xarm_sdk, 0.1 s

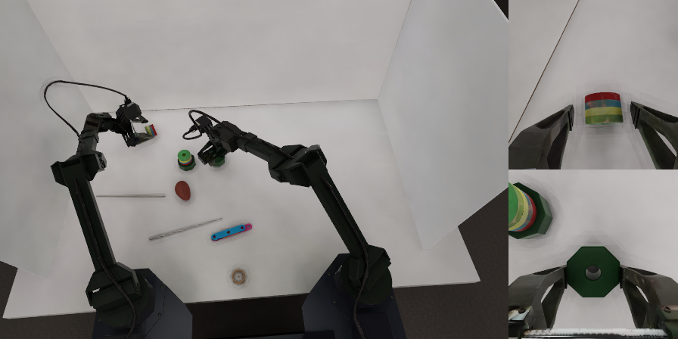R 474 77 32, 21 17 -96, 63 -78 0, 58. L 617 333 40, 38 -61 -70, -92 -34 -20, 63. Camera -146 -17 960, 51 -3 -86, -8 -100 -1
right.set_servo_cartesian([473.9, 77.0, 31.5, -179.9, -16.0, 38.8])
right.set_gripper_position(729)
left.set_servo_cartesian([616.8, 332.8, 39.5, -164.2, -43.6, -80.5])
left.set_gripper_position(793)

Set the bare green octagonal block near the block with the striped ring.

right.set_servo_cartesian([469.0, 73.1, 21.4, -179.8, -15.0, 38.7])
right.set_gripper_position(571)
left.set_servo_cartesian([619.1, 330.6, 26.9, -165.3, -43.8, -79.2])
left.set_gripper_position(808)
